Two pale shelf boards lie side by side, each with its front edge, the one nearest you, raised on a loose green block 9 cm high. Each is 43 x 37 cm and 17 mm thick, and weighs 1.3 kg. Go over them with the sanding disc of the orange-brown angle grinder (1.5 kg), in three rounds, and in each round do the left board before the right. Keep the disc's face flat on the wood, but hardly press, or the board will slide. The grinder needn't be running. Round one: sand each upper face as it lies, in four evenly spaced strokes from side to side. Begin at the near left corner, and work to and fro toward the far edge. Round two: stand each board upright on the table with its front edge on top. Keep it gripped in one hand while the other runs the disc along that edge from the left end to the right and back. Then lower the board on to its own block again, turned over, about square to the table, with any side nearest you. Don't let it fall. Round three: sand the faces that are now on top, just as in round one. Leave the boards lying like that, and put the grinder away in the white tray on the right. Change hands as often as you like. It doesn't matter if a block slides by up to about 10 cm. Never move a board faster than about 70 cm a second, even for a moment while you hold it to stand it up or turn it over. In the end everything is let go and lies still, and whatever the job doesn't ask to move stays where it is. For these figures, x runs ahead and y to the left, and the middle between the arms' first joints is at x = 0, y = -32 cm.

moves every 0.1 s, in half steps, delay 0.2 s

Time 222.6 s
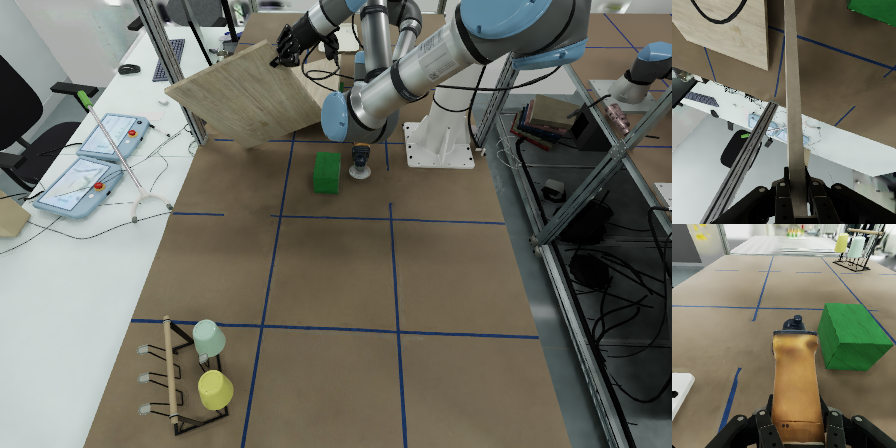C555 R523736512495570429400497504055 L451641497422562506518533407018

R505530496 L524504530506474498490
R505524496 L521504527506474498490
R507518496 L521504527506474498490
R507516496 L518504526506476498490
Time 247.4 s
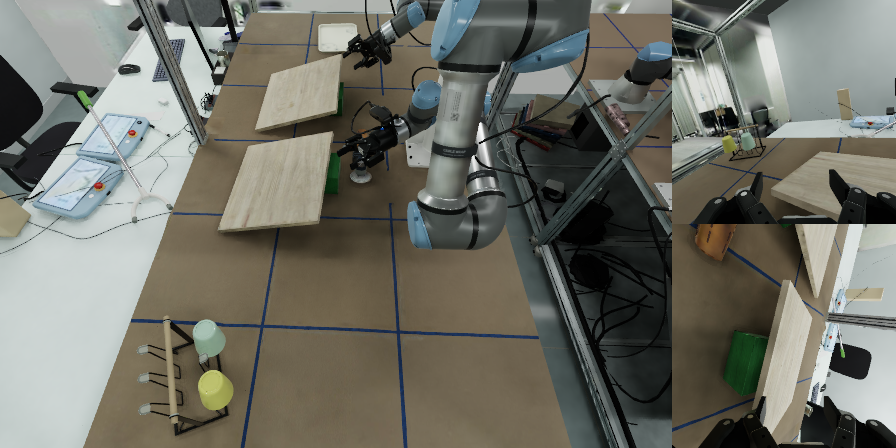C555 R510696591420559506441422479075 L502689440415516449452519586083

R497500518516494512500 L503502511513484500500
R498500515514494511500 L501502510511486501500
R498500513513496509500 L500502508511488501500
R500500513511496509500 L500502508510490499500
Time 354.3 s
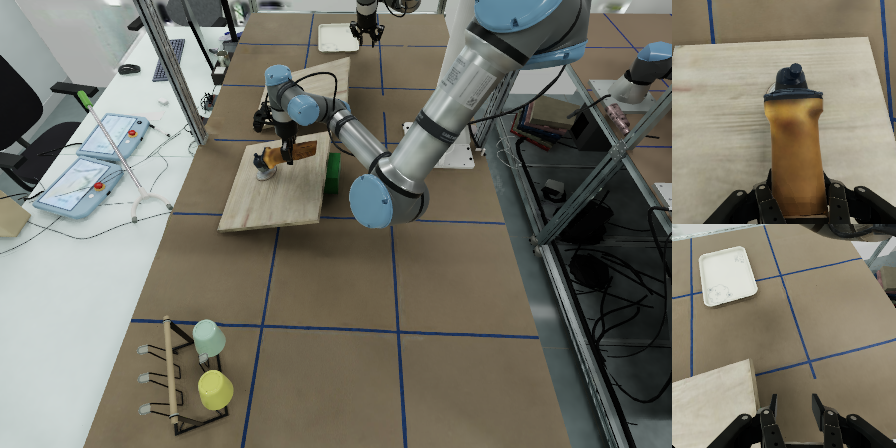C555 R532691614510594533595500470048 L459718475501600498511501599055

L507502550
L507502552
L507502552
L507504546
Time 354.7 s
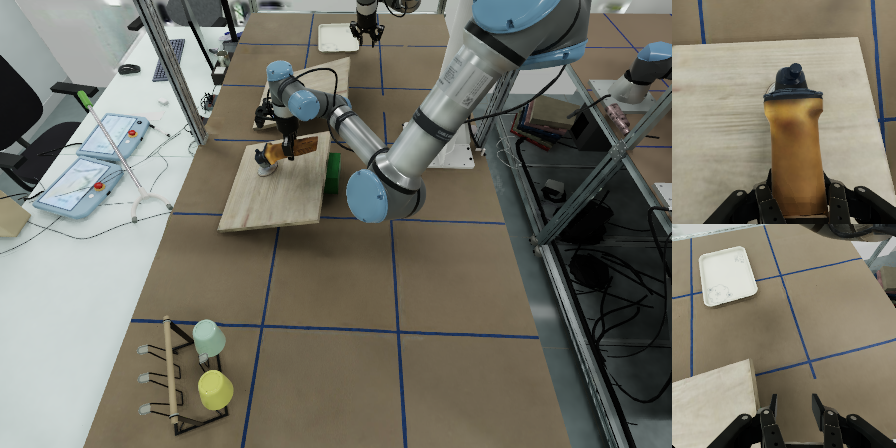C555 R532691614510594533595500470048 L459718481501600498511501599055

L507504546
L507504546
L508504548
L509502550
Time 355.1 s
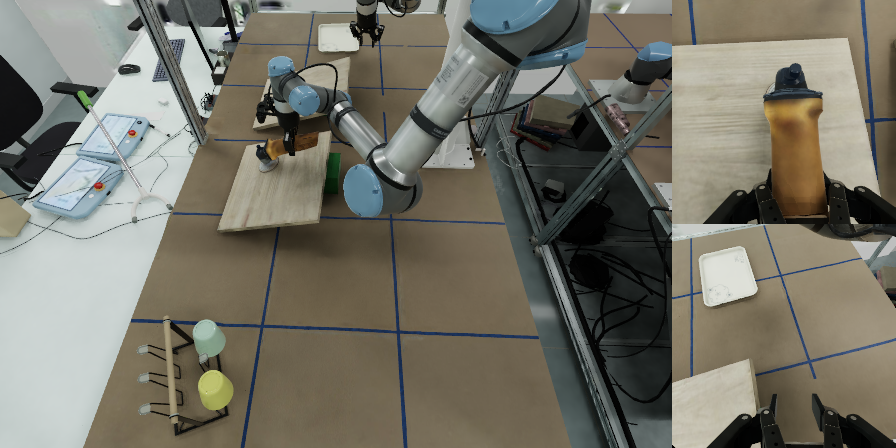C555 R532691614510594533595500470048 L460719486501600498511501599055

L509502552
L509502552
L509502552
L507504546
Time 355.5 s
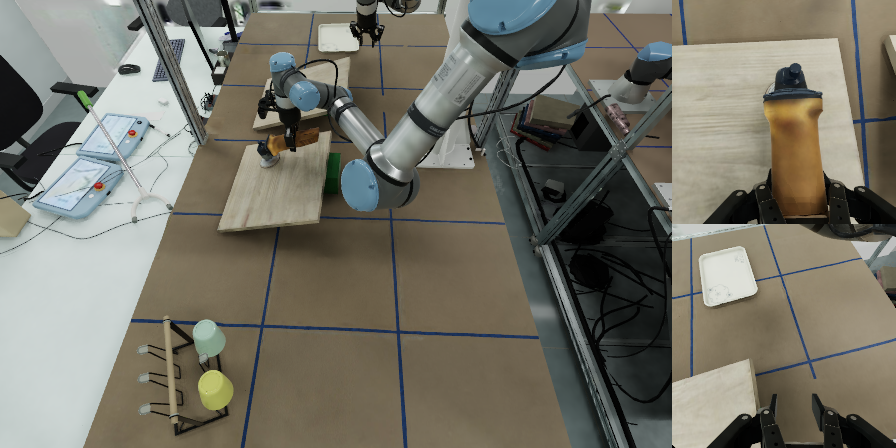C555 R532691614510594533595500470048 L460719492501600498511501599055

L507504546
L508504548
L509504550
L509502552
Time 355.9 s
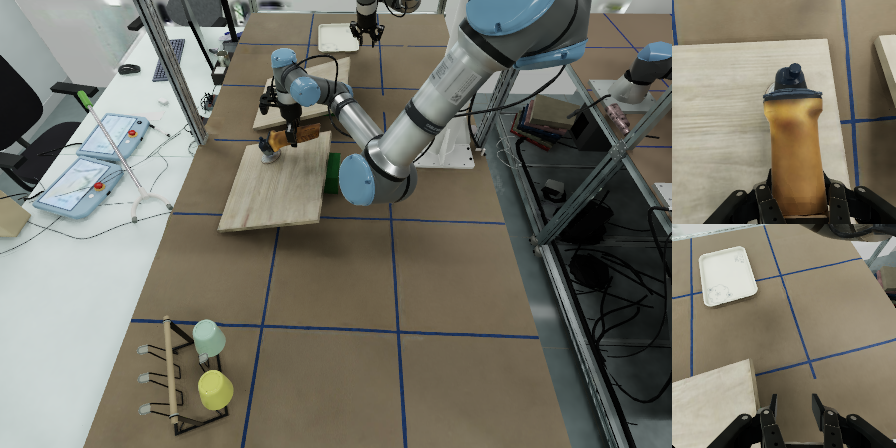C555 R532691614510594533595500470048 L461719497501600498511502599055

L509502552
L509502552
L509502552
L507502546
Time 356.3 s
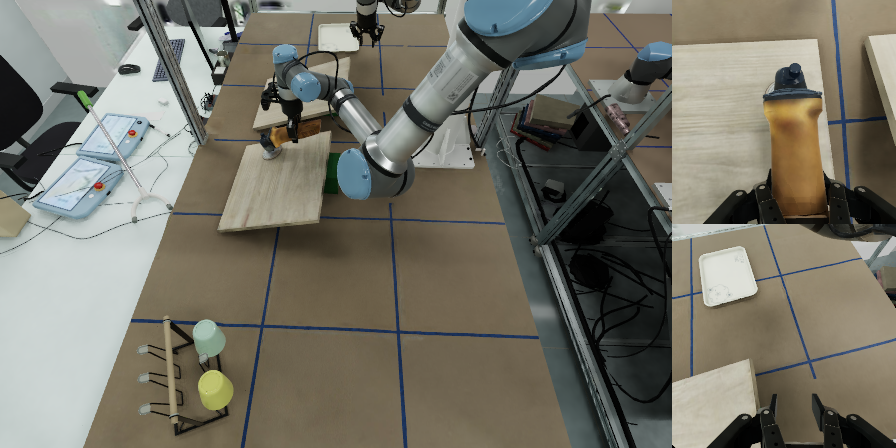C555 R532691614510594533595500470048 L461719503501600498511501599055

L496506535
L483510526
L472512517
L462514513
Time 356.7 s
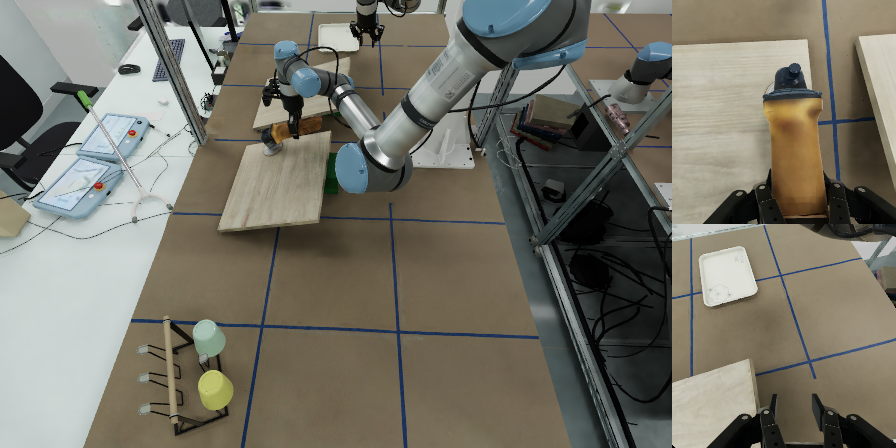C555 R532691614510594533595500470048 L461719508501600498511502599055

L457514509
L454512506
L452512506
L453512504
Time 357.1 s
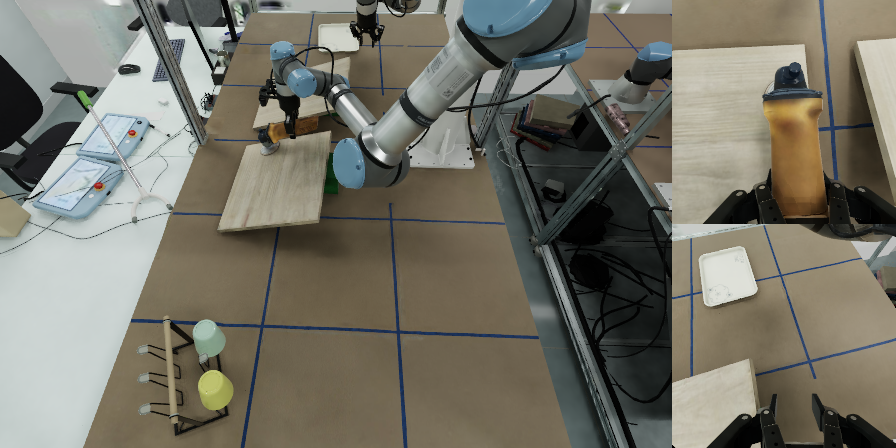C555 R532691614510594533595500470048 L457721509501600498511502599055

L453512504
L453512504
L451514504
L451514504
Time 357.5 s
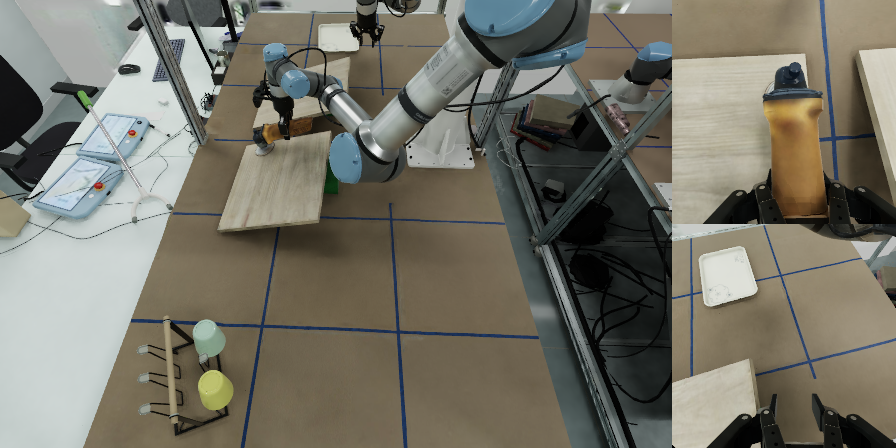C555 R532691614510594533595500470048 L451722510501600498511502599055

L451514504
L451512504
L452512506
L452512506
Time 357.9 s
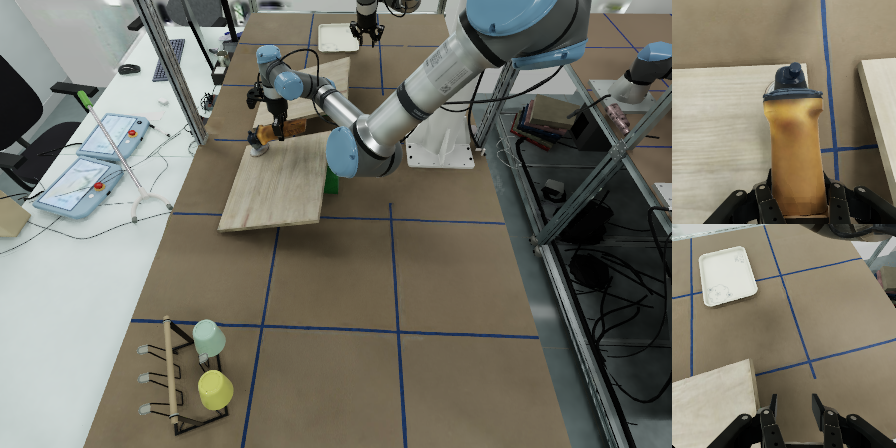C555 R532691614510594533595500470048 L446724510501600498511502599055

L462508493499500498490
L473506479
L483502465
L489502457
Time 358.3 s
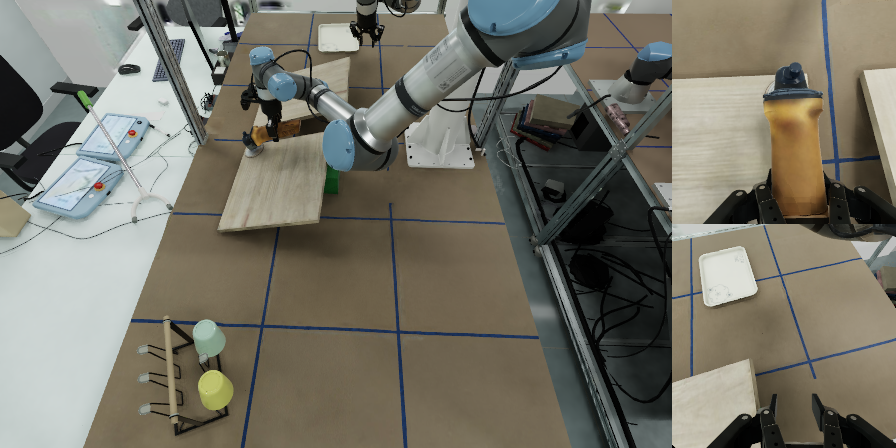C555 R532691614510594533595500470048 L441725510502600498511502599055

L491502450
L494504445
L494502445
L496502451
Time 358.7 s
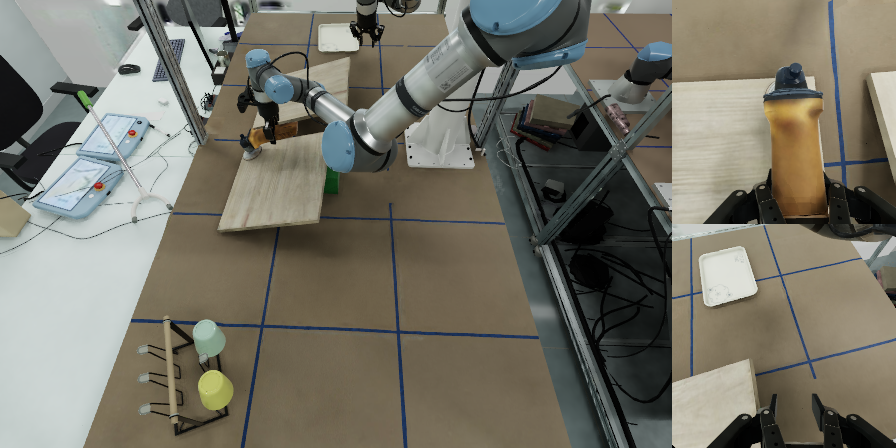C555 R532691614510594533595500470048 L439725506502600498511501599055

L496502451
L496502451
L497502449
L497502447
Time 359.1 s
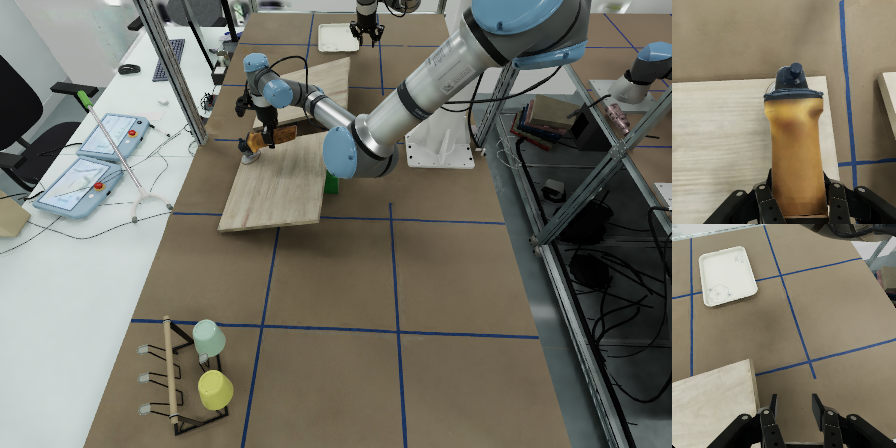C555 R532691614510594533595500470048 L439725500502600498511501599055

L496502445
L496502445
L496502445
L496502451
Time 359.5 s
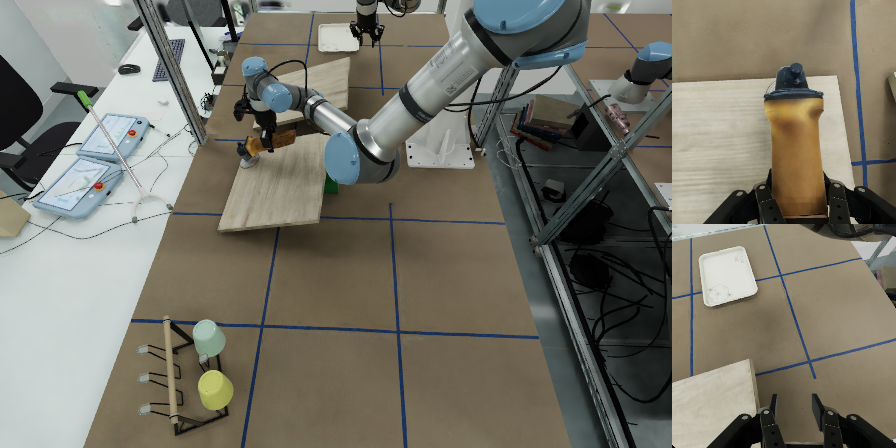C555 R532691614510594533595500470048 L438725495502600498511501599055

L496502451
L496502451
L495502449
L497502447
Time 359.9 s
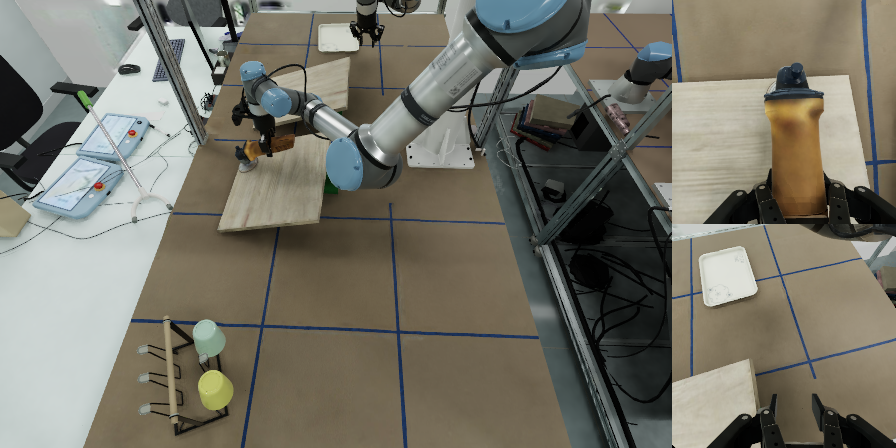C555 R532691614510594533595500470048 L438725489502600498511501599055

L496502445
L496502445
L496502445
L496502451
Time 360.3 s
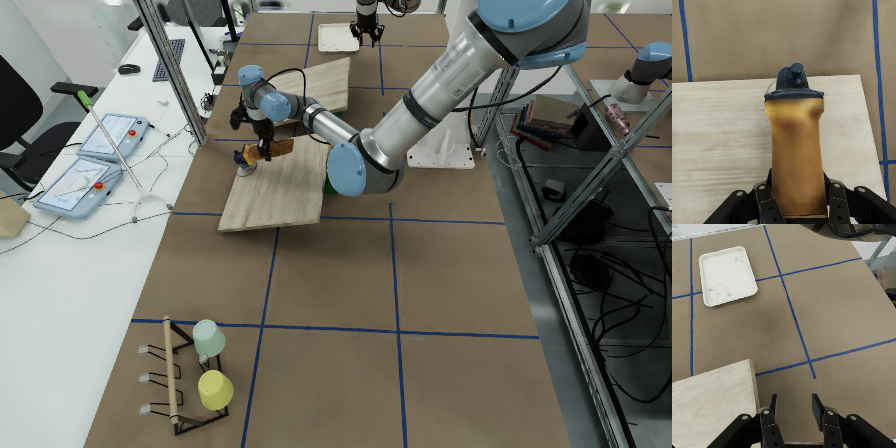C555 R532691614510594533595500470048 L437725483502600498511501599055

L496502451
L496502451
L497502449
L497502447
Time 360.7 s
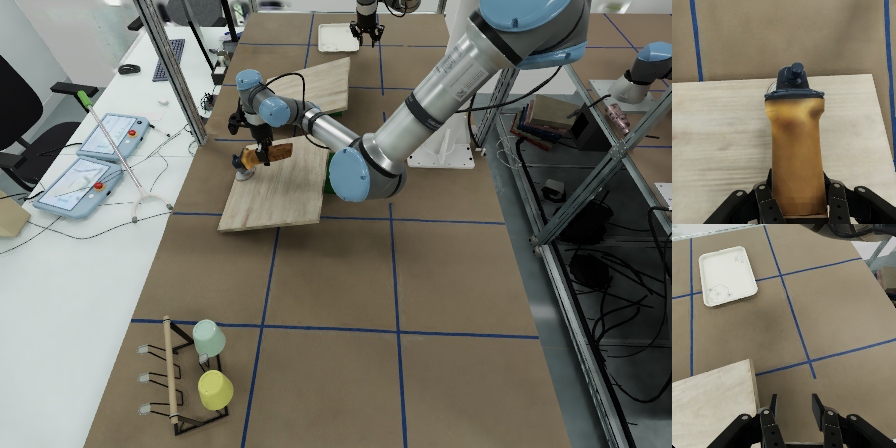C555 R532691614510594533595500470048 L436725478502600498511502599055

L497500447
L497500447
L497500447
L496502451
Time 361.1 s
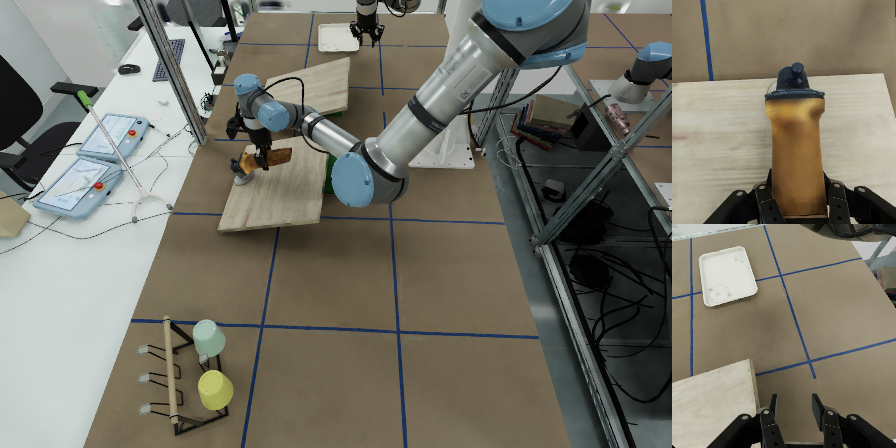C555 R532691614510594533595500470048 L436725472502600498511502599055

L496502451
L496502451
L495502449
L497502447
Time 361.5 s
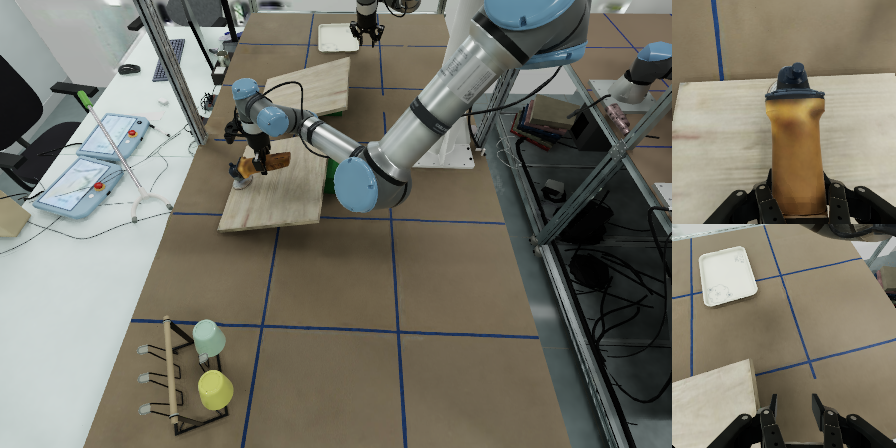C555 R532691614510594533595500470048 L435725467502600498511502599055

L497502447
L497502447
L497500447
L496500451
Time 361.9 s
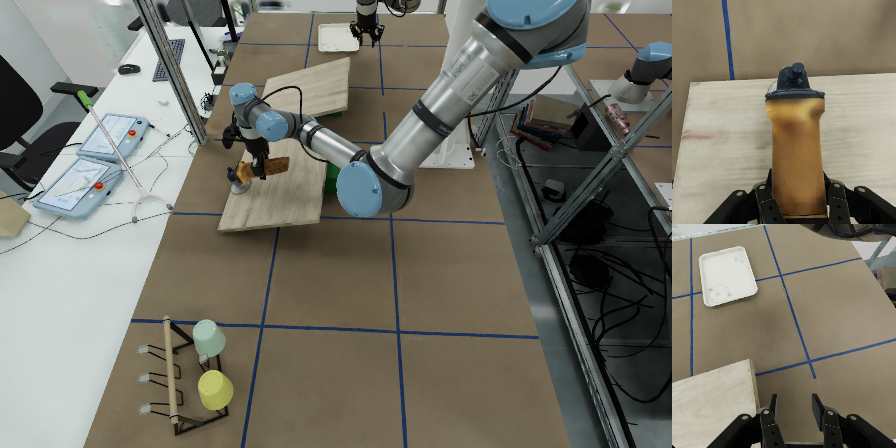C555 R532691614510594533595500470048 L435725461502600498511502599055

L496500451
L496502451499498498490
L497502449
L497502447
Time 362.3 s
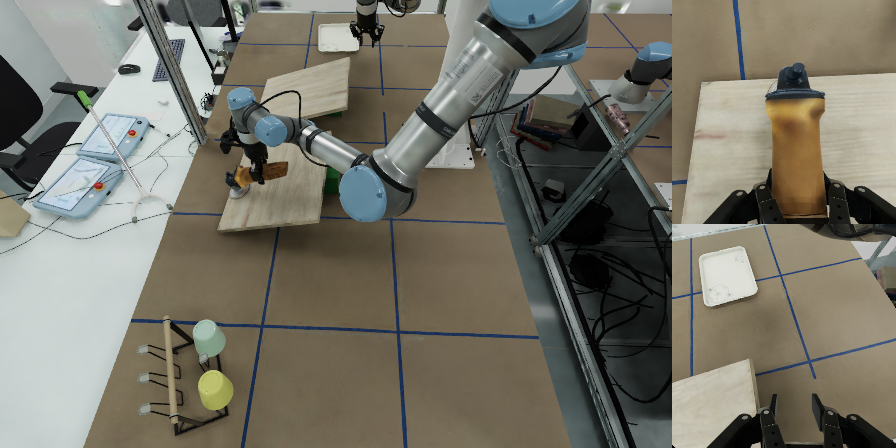C555 R532691614510594533595500470048 L434725455502600498511502599055

L497502447
L497502447
L497502447
L498502451
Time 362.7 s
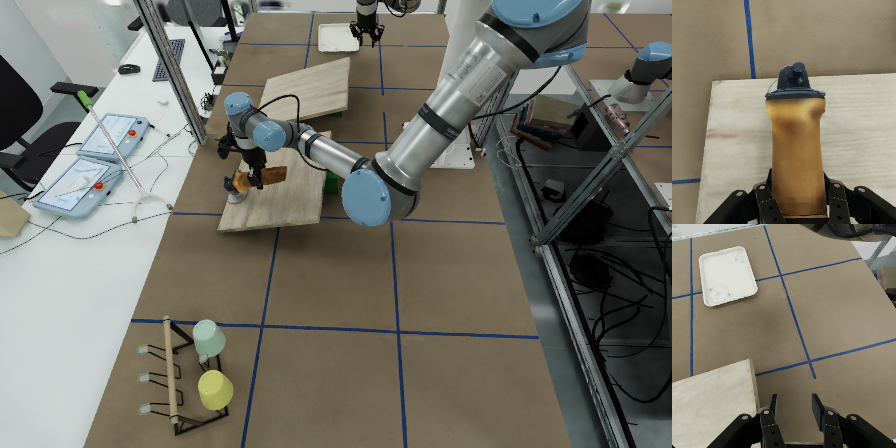C555 R532691614510594533595500470048 L434725450503600498510501599055

L498500451
L498500451
L497500449
L497502447
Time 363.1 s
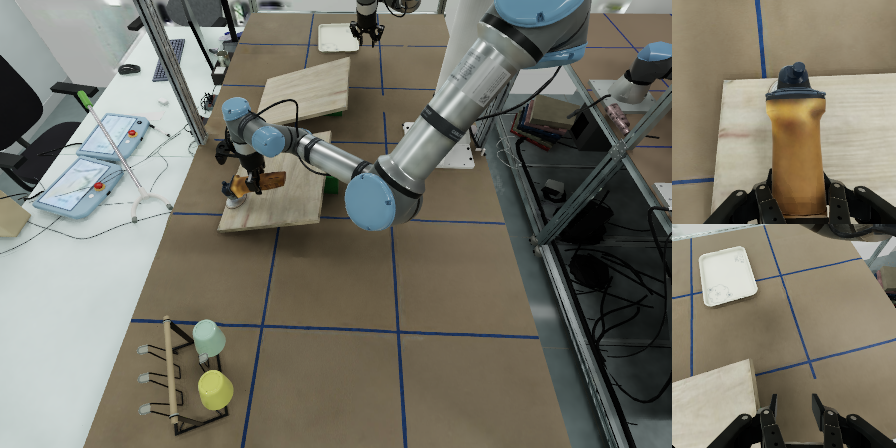C555 R532691614510594533595500470048 L433725444503600498510501599055

L497502447
L497502447
L497502447
L498502452
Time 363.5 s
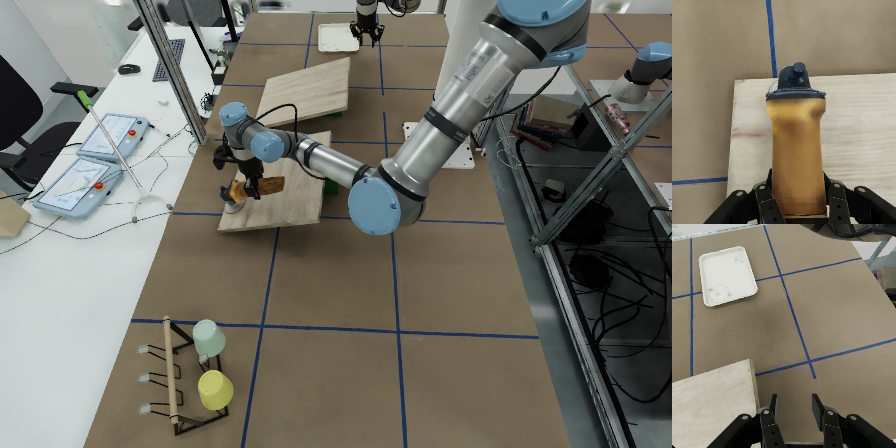C555 R532691614510594533595500470048 L433725438503600498510501599055

L498502451
L498502451
L497500449
L497500447
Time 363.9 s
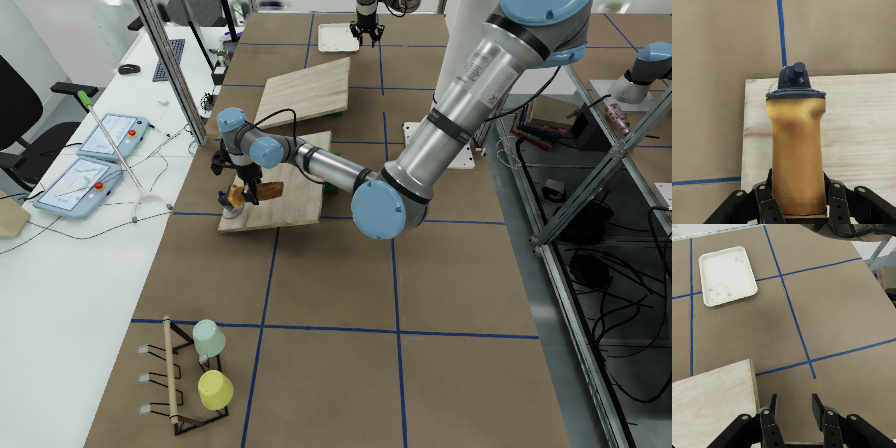C555 R532691614510594533595500470048 L432725433503600498510501599055

L497502447
L496502445
L496502445
L498502451
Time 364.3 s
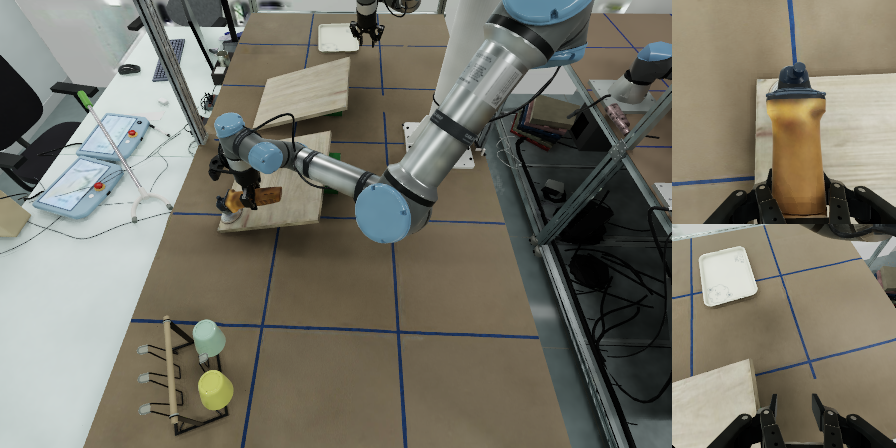C555 R532691614510594533595500470048 L432725428503600498511501599055

L497500461501500504490
L494498475502500512490
L492494486502500522490
L489490493503498530490
